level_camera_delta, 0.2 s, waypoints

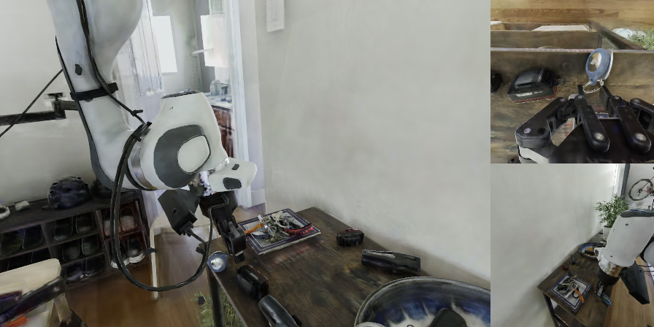R -47 376 527, 18 98 8, -43 1 90, 28. Camera 404, -2 32 95, 100 7 0

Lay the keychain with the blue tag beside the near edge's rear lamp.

R518505514501498499473
